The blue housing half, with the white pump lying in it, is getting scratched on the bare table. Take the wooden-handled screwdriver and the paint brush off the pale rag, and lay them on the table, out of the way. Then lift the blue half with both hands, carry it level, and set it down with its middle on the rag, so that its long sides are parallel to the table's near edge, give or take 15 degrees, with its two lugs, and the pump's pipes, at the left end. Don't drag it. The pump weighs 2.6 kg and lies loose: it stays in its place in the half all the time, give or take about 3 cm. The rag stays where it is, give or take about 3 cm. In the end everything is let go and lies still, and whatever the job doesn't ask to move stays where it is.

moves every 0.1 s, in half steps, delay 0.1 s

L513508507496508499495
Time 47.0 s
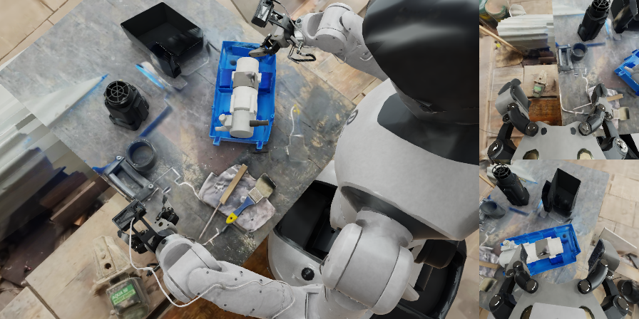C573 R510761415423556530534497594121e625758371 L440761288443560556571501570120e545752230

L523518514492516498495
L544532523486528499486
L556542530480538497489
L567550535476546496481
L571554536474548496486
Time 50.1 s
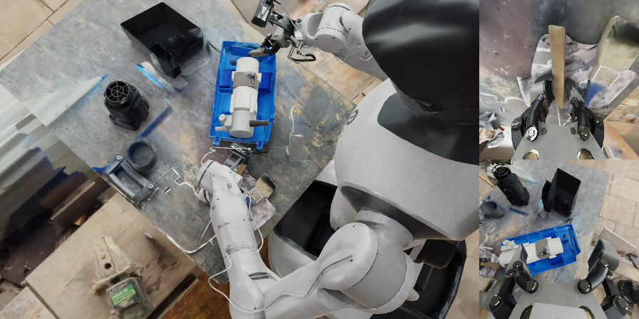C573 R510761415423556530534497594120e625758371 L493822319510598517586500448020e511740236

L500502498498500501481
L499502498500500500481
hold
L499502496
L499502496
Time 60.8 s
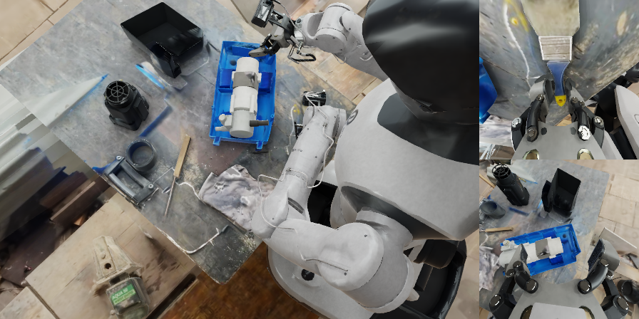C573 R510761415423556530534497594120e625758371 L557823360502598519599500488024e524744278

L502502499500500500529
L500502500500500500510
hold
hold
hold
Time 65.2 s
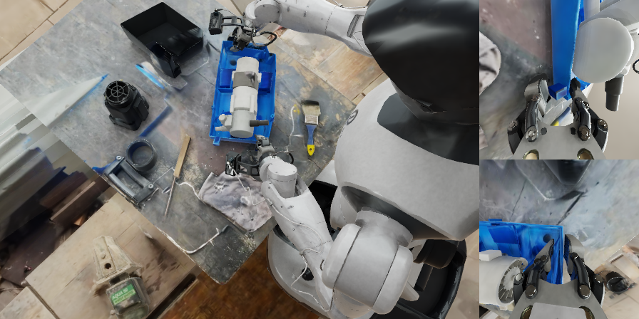C573 R493814438455589495508510599018e587740402 L514818355479569570504429571039e560754241

R500502500500500500483
hold
R500490500 L503488503
R500478500 L503476505
R498460501 L502458507
R491442504 L497440512
R482436508500502508490 L494436515505502503490
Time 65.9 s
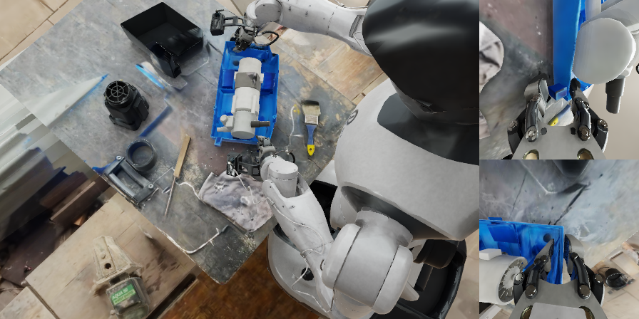C573 R496811437459591494508510599017e589741402 L515814353480571567503432573039e560754240

R482442508500502508490 L494440515507502504490
R486460507500502506490 L497458514505502503490
R486472507500502506490 L499470514505500503490
R488480507 L501478515505502503490
R486480507 L499478514505502503490
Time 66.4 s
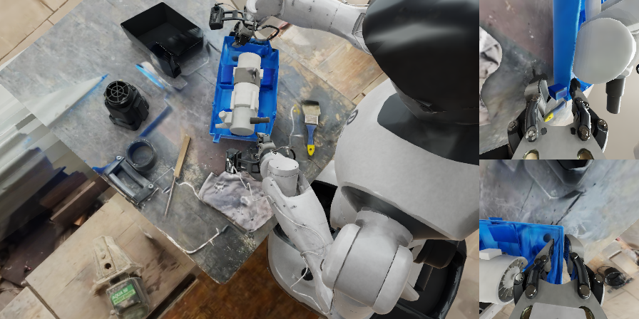C573 R495806437458591494508510599017e590741403 L514809353480571567503432573039e560754239

R486478507 L499478514507502504490
R486478507 L499478514507502504490
R486478507500500506490 L499478514505500503490
R486480507500500506490 L499478514506500501490
R486480507500502506490 L499478514506500501490
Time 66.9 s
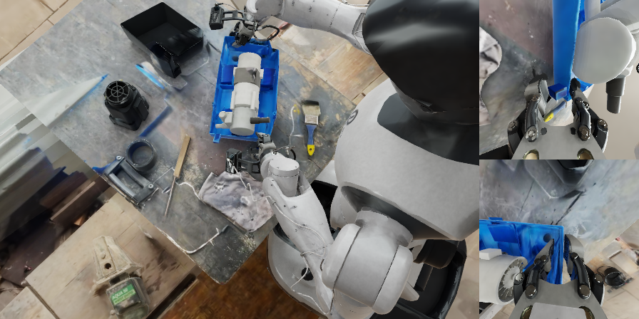C573 R495806437458591494508510599017e590741403 L515809354479571568504432573038e560754239

R484480506500502506490 L497478514505502503490
R484480506500502506490 L497478514505502503490
R488480499500504506490 L495478505505502503490
R490480491500504506490 L493478496506504501490
R495478478500506506490 L486478480506508501490
R498478468500510506490 L482478471507510504490
R503478453500514506490 L476478455507514504490
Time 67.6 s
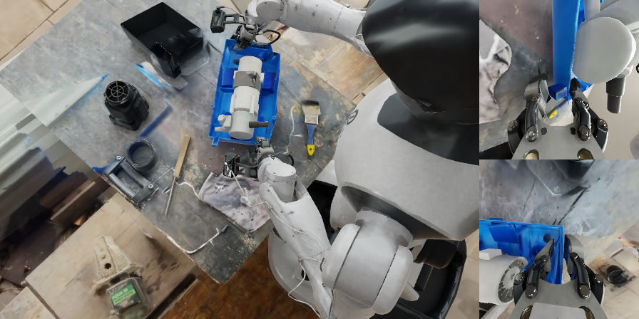C573 R497806433458591496512510599017e594743401 L513809349482571568506431573038e558753234

R510480445500516506490 L475478442505516503490
R511480433500516508490 L469478433505518503490
R514480427500518506490 L469480426505520503490
R513482421500518506490 L463482423503520503490
R513482421500518506490 L465482423503520503490
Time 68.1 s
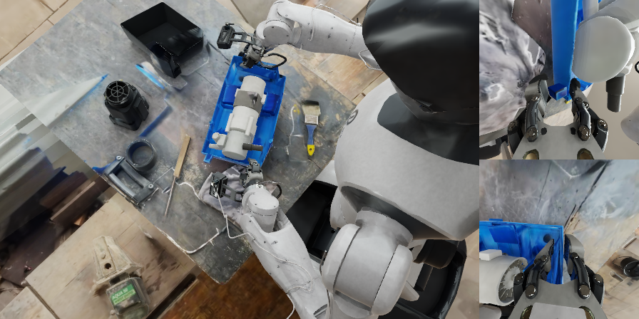C573 R503806416458591503527510596018e604750394 L507809330493570571517430570038e551747219

R516482419500518506490e537516474 L465482425503518503490e481470452
R516482419500518506490e534512478 L465484425503518503490e483470459
R516484418502518507490 L465486425503518503490
R515484415502518507490 L463488425503520503490
R515484413501518504490 L463490425503520503490
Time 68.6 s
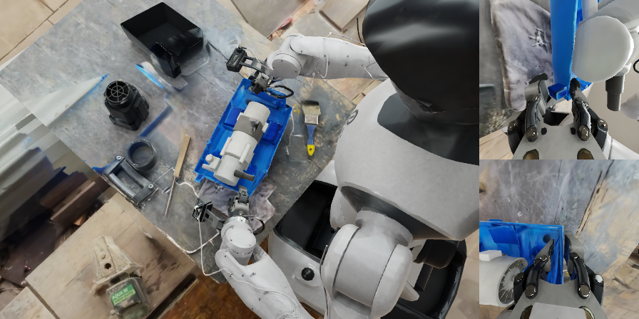C573 R510805392459590511545510589018e614756384 L499808307507569572530430565038e544738206

R515484413501518504490 L464488427501518502490
R514484411500518506490 L464488427501518502490
R514484409500518506490 L462490427501518502490
R514484411500516506490 L463492431501518502490
R511484414500516506490e510514410 L463492435501518502490
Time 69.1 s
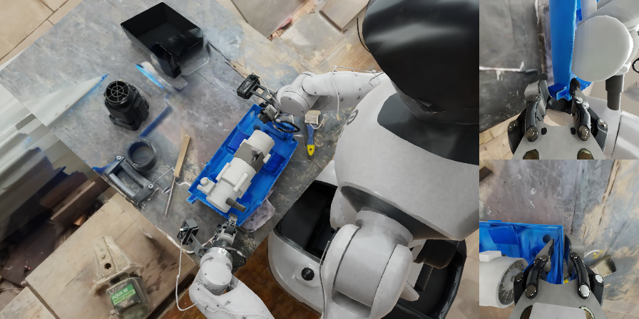C573 R517806371461590518559509581018e618759373 L493807289518569570539430559038e538732201

R505494429499514506490e512510400 L467502449501514502490
R504506441497512503490 L471510460501510502490e485506509
R500520473499508504490 L483522484503506503490e496516517
R493526494e512496443 L490528500
R490520506e507496438 L492522508
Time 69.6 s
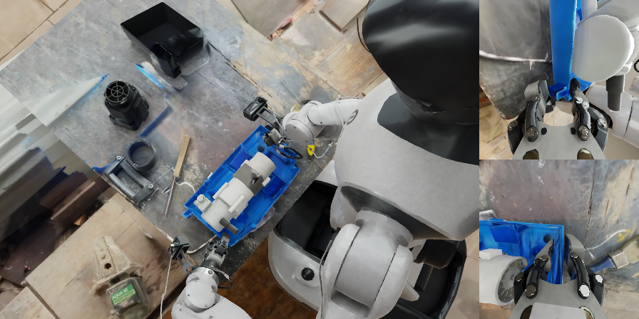C573 R520811357462590521564510576017e621760356 L488813278525569568545430555038e533732202

R493514504 L494516509
R492508506501504502490 L494512509
R495510503e497494456 L496516507504498499490
R493504502e498494458 L497508505
L497504503
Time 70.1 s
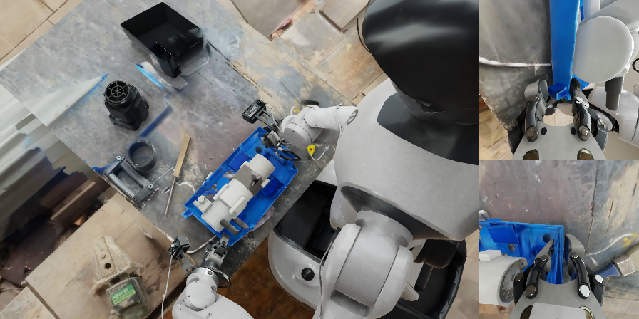C573 R519814358461590522565510575017e622759347 L487817279525568569546429553038e533734205

L500504500
L500504500
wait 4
R498498500500500500526 L502502500498500500518
R498496500500500500526 L502502500498500500518
R500494500500500500521e499494471 L500498498500500500516
R500492500e499492463 L499494496
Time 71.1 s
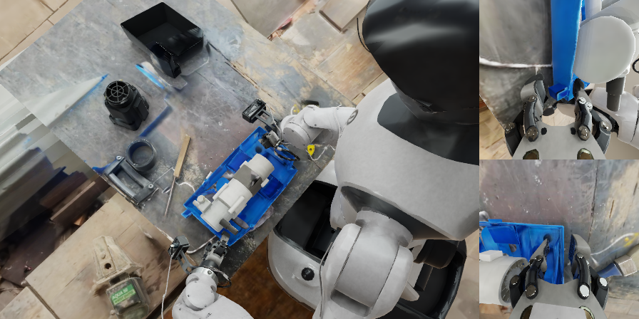C573 R519813358461589522565510575040e621759345 L487817279525568569545429554053e533734205

R506480500 L494482482
R507464506 L489470468
R507448512 L487456462
R509442515e501494478 L489448462
R511442532e501494478 L490434467
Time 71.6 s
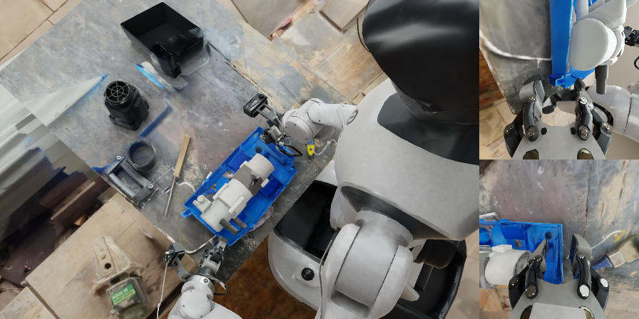C573 R520805359461590522566510575043e621758341 L485809273525567570545428553055e533729200

R517448539 L492424473
R516460545 L497434481
R511470540 L499450485
R506484524e497498489 L502476492
R501494511e498496483 L501494496
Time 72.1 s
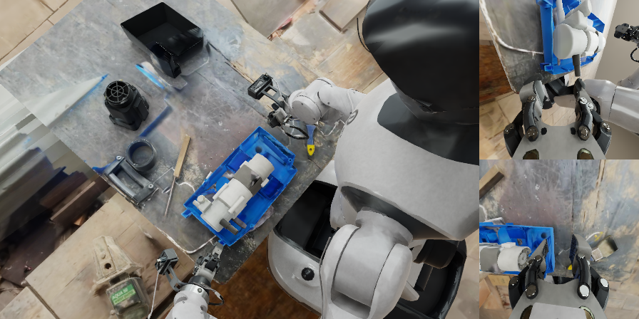C573 R523794367461590522566510575043e621757339 L483794268524567570545428554055e533720193

hold
hold
hold
hold
hold
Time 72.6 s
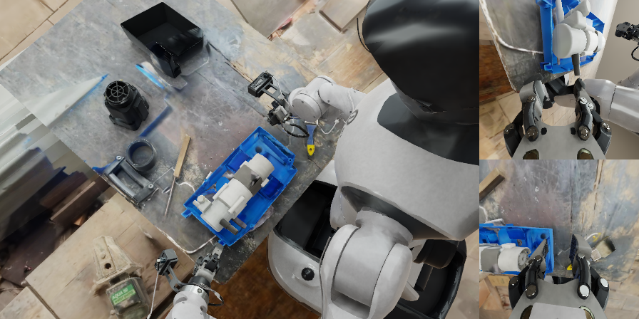C573 R523794368461590522566510575043e621757338 L483794268524568570545429554055e533719193

hold
hold
hold
hold
hold
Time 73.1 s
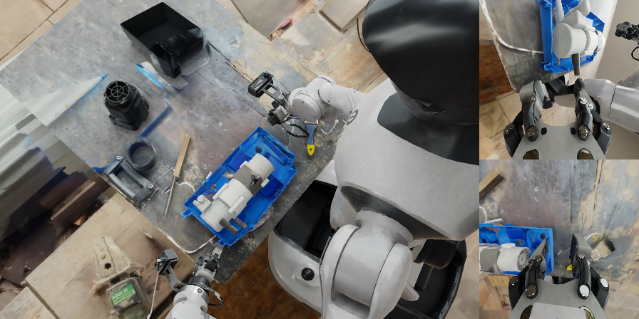C573 R523794368461590522566510575043e621757338 L483794268525568569545429554055e533719193

hold
hold
hold
hold
hold
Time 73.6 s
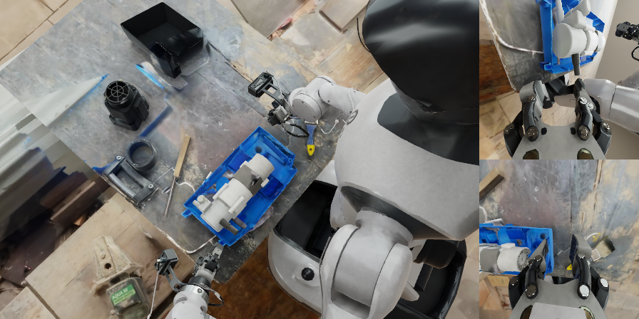C573 R523794368461590522566510575043e621757338 L483794268525568569545429554055e533719193

done
